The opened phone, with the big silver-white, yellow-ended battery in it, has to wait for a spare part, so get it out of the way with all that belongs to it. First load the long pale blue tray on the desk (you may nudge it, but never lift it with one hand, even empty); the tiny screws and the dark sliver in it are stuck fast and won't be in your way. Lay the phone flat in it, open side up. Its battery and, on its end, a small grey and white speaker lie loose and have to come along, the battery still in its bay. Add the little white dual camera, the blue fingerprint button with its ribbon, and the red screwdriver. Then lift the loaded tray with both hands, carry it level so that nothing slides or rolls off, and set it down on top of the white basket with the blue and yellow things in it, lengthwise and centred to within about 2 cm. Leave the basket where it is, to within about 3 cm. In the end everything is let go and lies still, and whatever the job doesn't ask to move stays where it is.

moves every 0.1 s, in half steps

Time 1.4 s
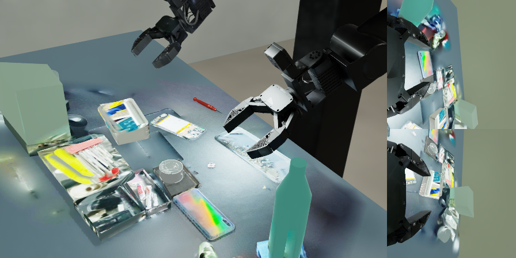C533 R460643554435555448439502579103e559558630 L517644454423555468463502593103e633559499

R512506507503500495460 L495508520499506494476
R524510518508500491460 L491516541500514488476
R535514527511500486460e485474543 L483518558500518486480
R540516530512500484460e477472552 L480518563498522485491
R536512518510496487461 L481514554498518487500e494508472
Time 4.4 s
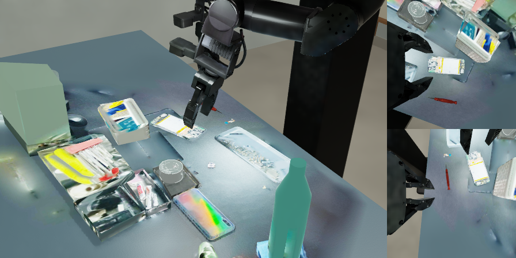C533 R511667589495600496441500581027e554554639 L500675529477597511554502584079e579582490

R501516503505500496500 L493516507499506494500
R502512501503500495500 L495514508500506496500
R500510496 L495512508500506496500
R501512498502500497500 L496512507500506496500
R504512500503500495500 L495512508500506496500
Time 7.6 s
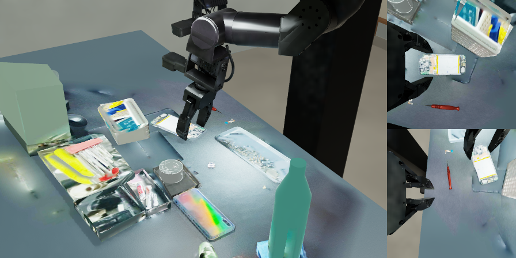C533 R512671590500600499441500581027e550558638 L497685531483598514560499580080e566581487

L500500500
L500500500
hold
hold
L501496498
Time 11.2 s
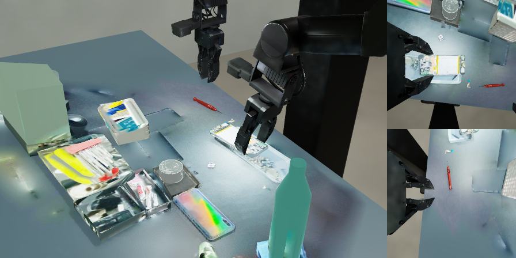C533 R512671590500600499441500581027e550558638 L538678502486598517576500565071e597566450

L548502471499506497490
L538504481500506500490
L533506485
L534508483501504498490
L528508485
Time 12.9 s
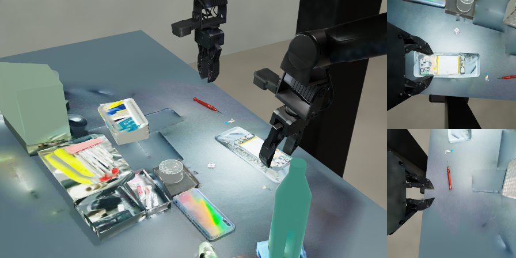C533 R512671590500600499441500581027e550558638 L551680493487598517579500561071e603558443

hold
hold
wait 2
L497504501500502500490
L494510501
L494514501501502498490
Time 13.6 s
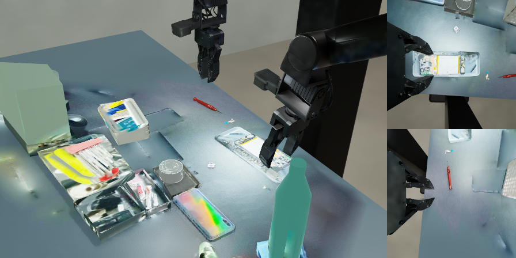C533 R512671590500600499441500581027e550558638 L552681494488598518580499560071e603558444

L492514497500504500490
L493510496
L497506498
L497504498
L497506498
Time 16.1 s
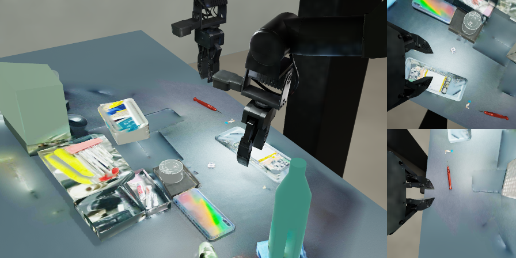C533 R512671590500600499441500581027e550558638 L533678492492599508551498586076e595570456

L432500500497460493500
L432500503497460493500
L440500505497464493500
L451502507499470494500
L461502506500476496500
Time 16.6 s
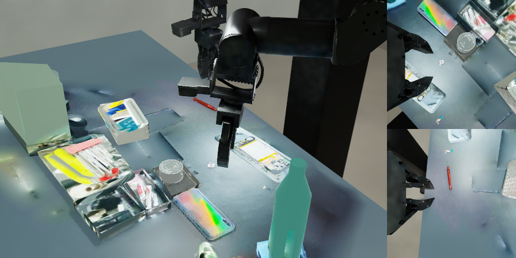C533 R512671590500600499441500581027e550558638 L519678491496600502525499597076e586579472

L479502503501486498500
L481502500499488497500
L483504494498486496500
L479502499499488497500e475502506
L482502498499490497500e478500498
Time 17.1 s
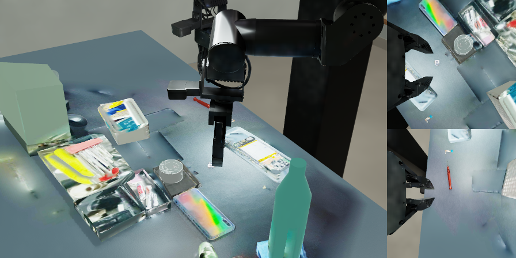C533 R512671590500600499441500581027e550558638 L515679492499600501513499599076e579581478

L481502488498490499500
L480500495498490499500
L485502498498490499500
L487502499500492500500
L495502497e492498490
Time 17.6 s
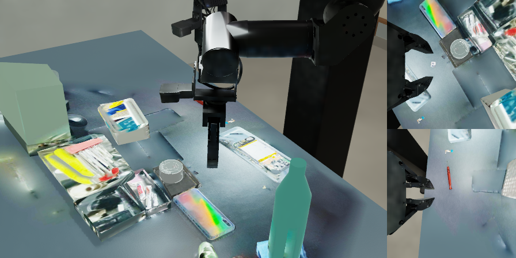C533 R512671590500600499441500581027e550558638 L511679492499600501506499600076e576581481

L498500496e494498487
L502500489
L501502494
L500502496
hold
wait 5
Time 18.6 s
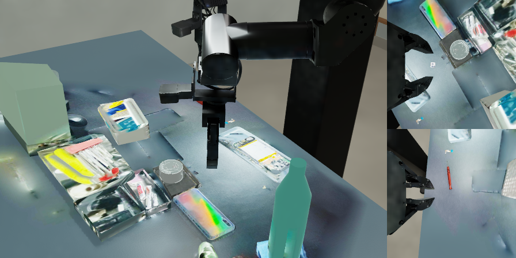C533 R512671590500600499441500581027e550558638 L511679491500600500505500600076e575581479

L500500500500500500460
L500500500500500500460
L500500500500500500465
L500500500500500500484
L500500500500500500494
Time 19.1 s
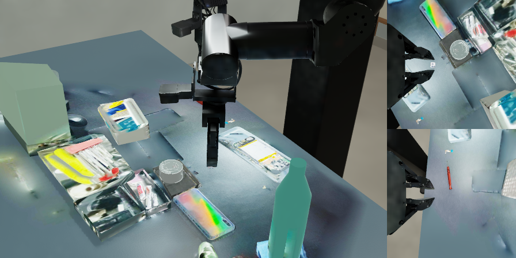C533 R512671590500600499441500581027e550558638 L511679491500600500505500600034e575581479

hold
hold
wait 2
L500506500500504500500
L497510501500506500500
L497512498498508499500
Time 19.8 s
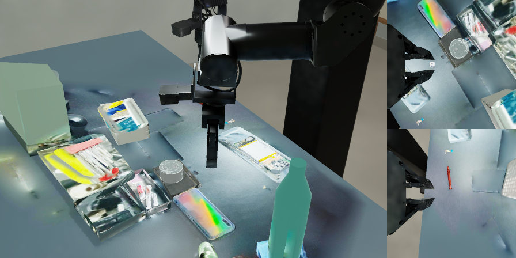C533 R512671590500600499441500581027e550558638 L511681492500600500508500600033e574580478

L497512498498508499500e482492472
L499510497e486492473
L500506488
L501504494
L499504502
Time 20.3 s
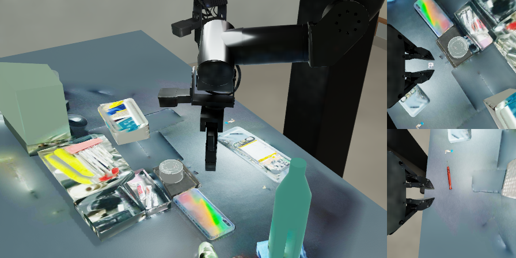C533 R512671590500600499441500581027e550558638 L510683491500600500511500599033e572579474

L501504503
L501504503e491494480
L500500500
L500500500500500500500
L499500506
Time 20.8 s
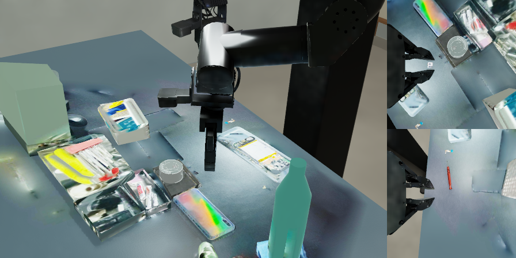C533 R512671590500600499441500581027e550558638 L510683491500600500510500599033e571579471

L500500507
L502502504
L502502504
L504500505
L502500504500500500467
L502500504500500500467
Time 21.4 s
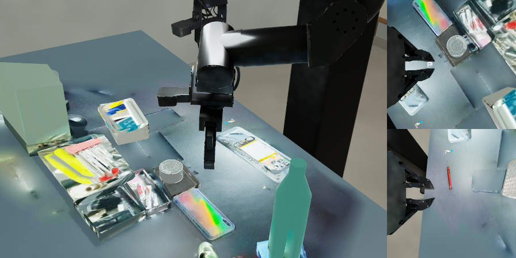C533 R512671590500600499441500581027e550558638 L509682492499600500510500599022e571579472

L503498499500500500477
L502500501500500500480
L503500499500500500480
L500500500500500500480
L502480504500494500490
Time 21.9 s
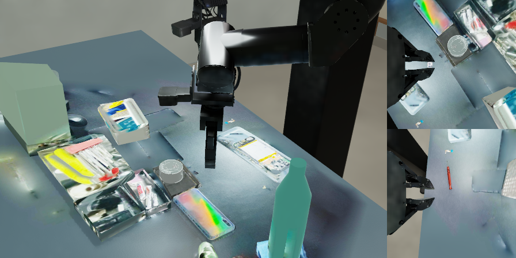C533 R512671590500600499441500581027e550558638 L510682492500600500509500600020e573579473

L503460507500490500490
L510466530502478501490
L519480549502466501490e541514556
L533494568506462499490e546510559
L534502559504462498490
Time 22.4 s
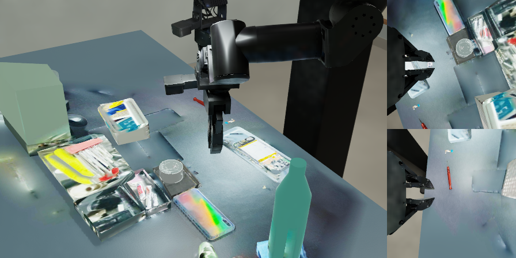C533 R512671590500600499441500581027e550558638 L513676500499600499484501599021e581581483

L531502559504462498490
L532500567503462499490
L522500544503478499490e529498513
L521504539504482498490e524498496
L519508519497480498490
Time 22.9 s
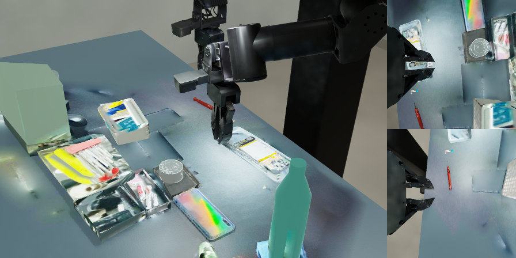C533 R512671590500600499441500581027e550558638 L518676511499600500459500591021e589581493

L519506533500480500490
L515502528501488498490
L511502521501490498490e510498487
L507504516500488500490e508500479
L512508507497492501490
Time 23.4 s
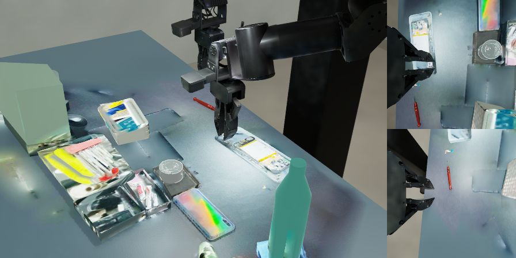C533 R512671590500600499441500581027e550558638 L521677517500600500447499585021e593581495

L508506510500492500490
L509506515500492500490
L507504516500492500490e504500490
L507504519501492498490e503500483
L505504503
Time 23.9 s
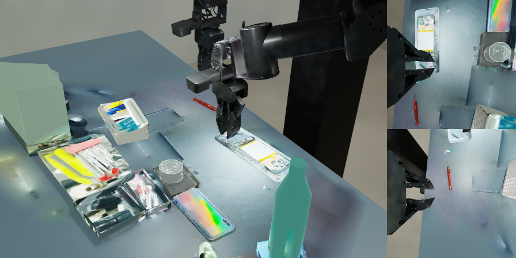C533 R512671590500600499441500581027e550558638 L523678520500600501441499581021e595580495

hold
hold
hold
hold
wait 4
L498506499
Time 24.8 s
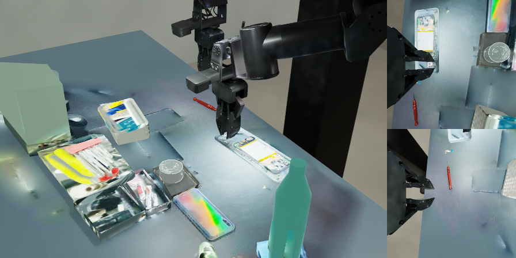C533 R512671590500600499441500581027e550558638 L523678520500600500441500581021e594580494

L497512501499498502490
L497510501
L498510503500498500490e493502481
L499514502e490502478
L500510493498500499490
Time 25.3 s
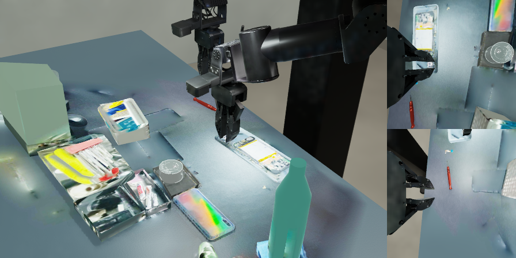C533 R512671590500600499441500581027e550558638 L522681520500600500439500579021e593581492

L499506497
L499504502
Le497500486
Le497500486
L499502494
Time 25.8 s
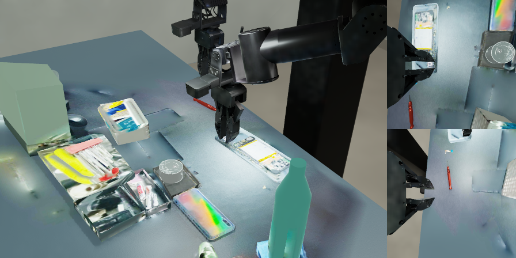C533 R512671590500600499441500581027e550558638 L522682520500600500439500579021e592581490

L499502497
hold
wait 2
R502502489 L500500500500500500514
R505504480 L500500500500500500507
R512506465 L507480493499500502505
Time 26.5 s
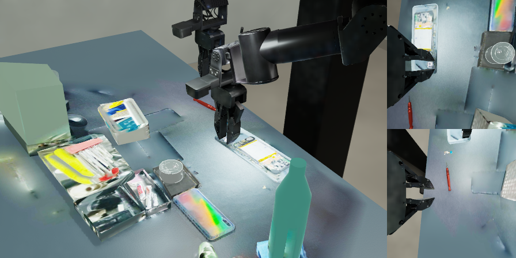C533 R512672588500600500441500581027e550558637 L522682520500600500439500579027e592581490

R516508458 L513460487
R518508452 L533470469501500503500e543488461
R516508456e489520479 L546488453498500503500e551482452
R515508457e484520483 L556498440
R506506475 L535498470
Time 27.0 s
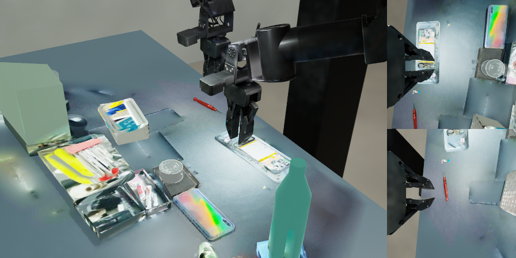C533 R516674578500600500441500581027e550563632 L529676511497600498439500579027e601578482

R508506472 L535498466499500502500
R512508465 L542496458500500504500
R516508456e489518479 L556500440
R509504470e481514493 L538500462
R507504474 L537500464497500501500
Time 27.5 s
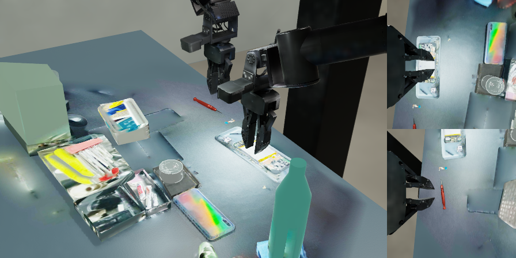C533 R519675570500600500441500581027e549566628 L539676500495600497439500579027e611572473

R510508469 L542498458498500503500
R516508456 L556498443496500502500
R509504470e484514488 L538498465
R508504472e480512490 L537498467497500501500
R507508469 L541498457
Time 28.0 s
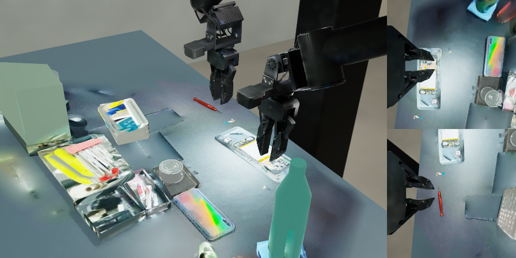C533 R521676564499600500441500581027e547568625 L547675491493600496439499579027e618566467

R515508457501498498500 L555500442496500502500
R509504470 L537498464e529472487
R508504472e482510491 L541498469e526472488
R511506467e479512489 L544496459499500502500
R512508462 L552498447
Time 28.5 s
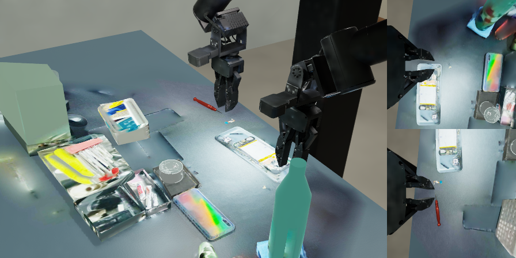C533 R524678556500600501441499581027e545571620 L557675479490599494439499579027e625557461

R508506472 L539498468499500502500
R509504475 L530498474
R506504478e482508496 L529498476
R506502478e475508499 L529498473497500501500
R501504487 L523500479
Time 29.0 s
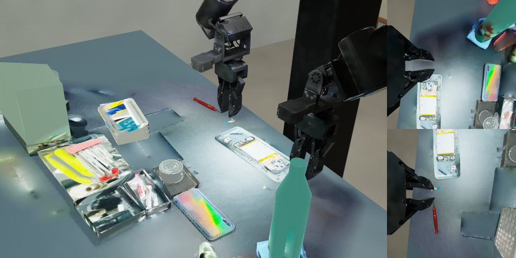C533 R526679549500600500441500581027e542574617 L564675470489599492439499579027e628550456

R503504488 L522500488
R503502488 L516500486
R503500488e480504502 L515500488
R502500489e474506505 L514500490
R500504493 L514500490
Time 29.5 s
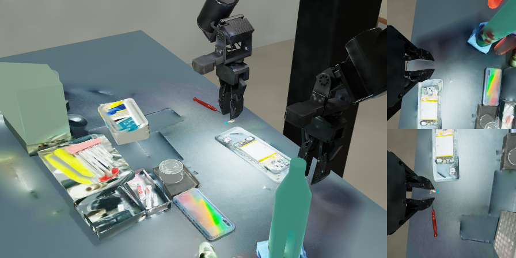C533 R527679547500600500441500581027e539575616 L568675467489599492439499579027e629547454

R501504491 L514498490
R501502494 L509498494
R500500496e486502503 L506500499
Re487502506
hold
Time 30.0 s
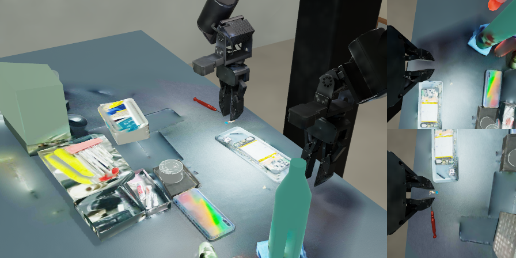C533 R527680546500600500441500581027e537575616 L569675466489599492439500579027e629546453

hold
hold
hold
hold
hold
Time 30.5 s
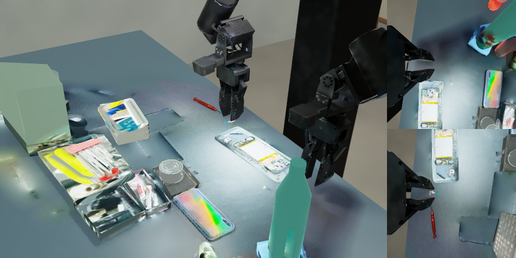C533 R527680546500600500441500580027e537575616 L569675466489599492439500579027e629546453

hold
hold
R501504498
R500506496
R501508494
R500510493
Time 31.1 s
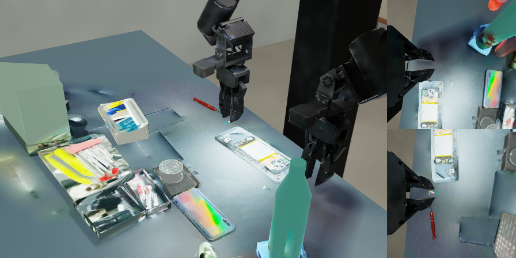C533 R527681546500600501441500581027e537576615 L569675466489599492439500579027e629546453

R500508496e476504504
R500504496e475502506
R497506501
R500504500
R500504500
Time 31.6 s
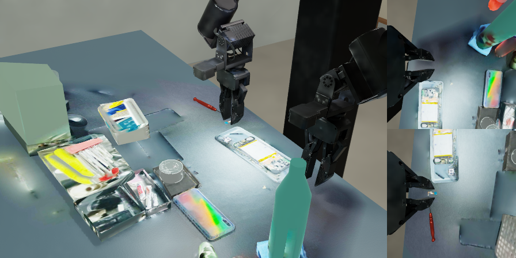C533 R527682545500600501441500581027e533576615 L569675466489599492439500579027e629546453

R498504499
R498504499e483502504
R499504497e481502505
R500500500
hold
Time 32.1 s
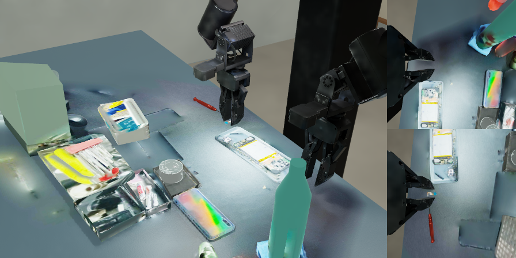C533 R528683544500600500441500581027e531576616 L569675466489599492439500579027e629546453

hold
hold
R500500500500500500473
R500500500500500500473
R499502502500500500483
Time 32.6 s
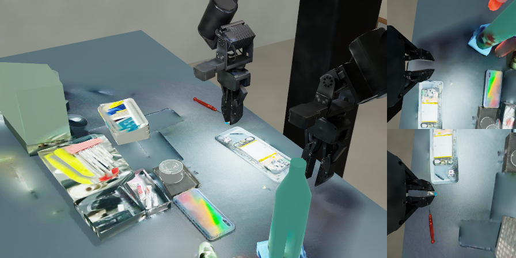C533 R528683544501600500441501580014e531576616 L569675466489599492439500579027e629546453

R498502503500500500487
R498502503500500500487
R498502503500500500487
R498482499
R499462497
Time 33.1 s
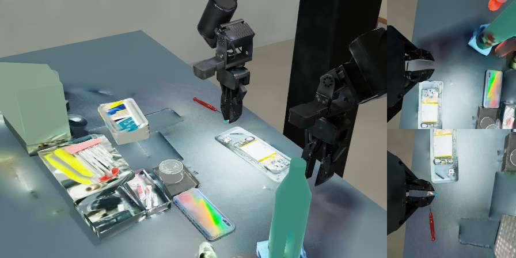C533 R527680545500600501441500580014e531576616 L569675466489599492439500579027e629546453

R509466463
R514482443
R515486434498498499490
R512496446e485512460
R510504454e477510469
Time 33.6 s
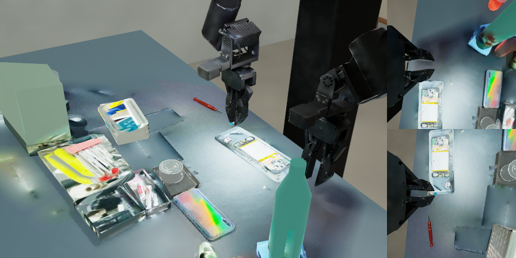C533 R530677534501600501440500580014e532578609 L569675466489599492439500579027e629546453

R505506465
R506502468
R507502474
R504502479e480504487
R503502480e476504490
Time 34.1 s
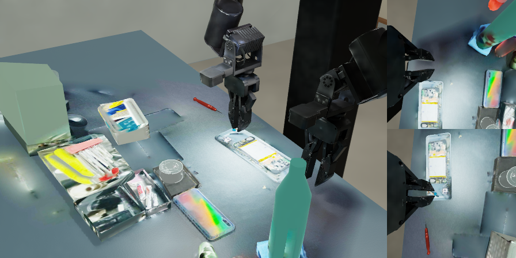C533 R532678528501600501440500580014e529580604 L569675466489599492439500579027e629546453

R499502483
R502502482
R504500482
R503498488e486502496
R501498491e486502500
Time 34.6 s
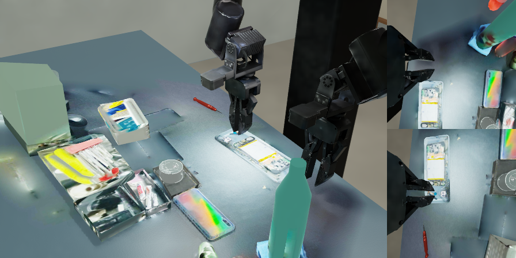C533 R532679526501600500440500580014e527580601 L569675466489599492439500579027e629546453

hold
hold
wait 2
R500502496498498499490
R501508491
R501512494499498502490
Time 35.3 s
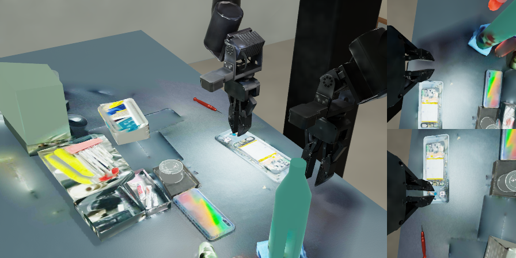C533 R532680525501600500439500580014e525580601 L569675466489599492439500579027e629546453

R501510494
R503506495e477502495
R499506494e473502495
R493504500
hold
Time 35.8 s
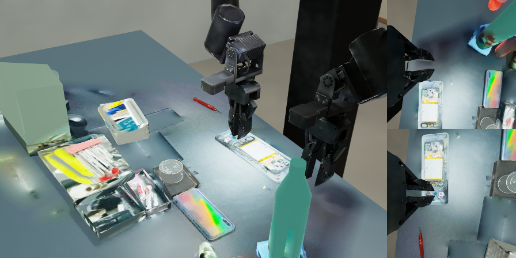C533 R532682524500600500439500579014e522581600 L569675466489599492439500579027e629546453

hold
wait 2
R500500500500498500514
R500500500500498500507
hold
hold
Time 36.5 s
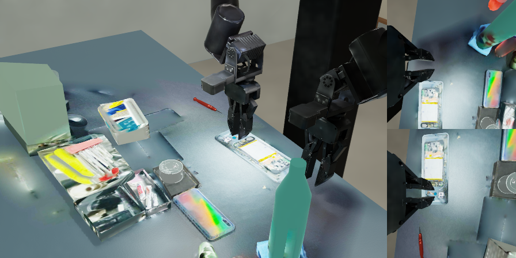C533 R532682524500600500438500579021e521581600 L569675466489599492439500579027e629546453

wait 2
R498484503498494499500
R497468505498488499500
R487472518497476501500
R483482527494468501500
R475492536495466504500
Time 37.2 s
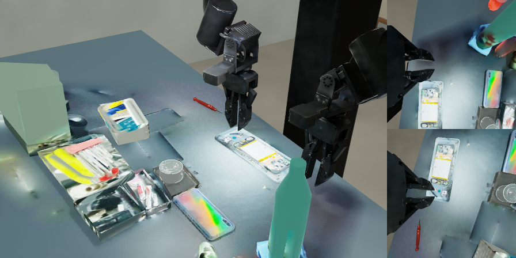C533 R530677529501600497424503565021e515579605 L569675466489599492439500579027e629546453

R476496535494464501500
R474500534494464501500
R470500533495464504500
R474498534495464504500
R476498535493464503500
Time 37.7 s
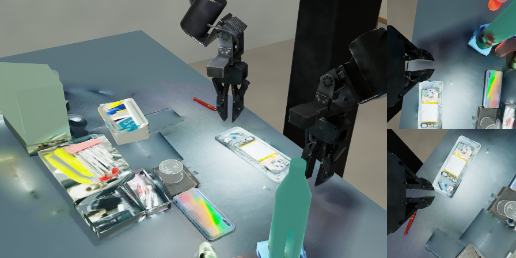C533 R525676538502600492407505537021e503576611 L569675466489599492439500579027e629546453

R475500536494464501500
R475500536496464502500
R473498533495464504500
R476498535494464501500
R475500536494464501500
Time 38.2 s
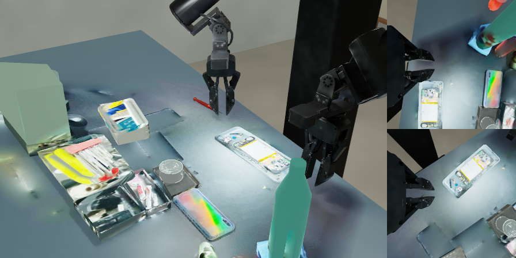C533 R520677547506599489400506505021e490569616 L569675466489599492439500579027e629546453

R475500536495464504500
R478498536495462504500
R479498534494464501500
R476498535494464501500
R475500536494464501500
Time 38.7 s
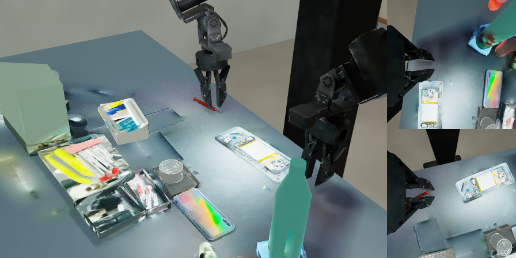C533 R515677557509599486404505471021e479560620 L569675466489599492439500579027e629546453

R478500536494464501500
R477500537496464502500
R481498535496468502500
R483498527496472502500
R486500522497478501500
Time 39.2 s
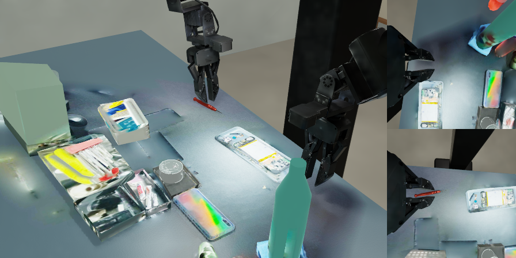C533 R511677565512598485417502445021e472553622 L569675466489599492439500579027e629546453

R491500511497488501500e496490510
R491500511497490501500e498492511
R495500511498488499500
R492500514499488502500
R488500511499488502500
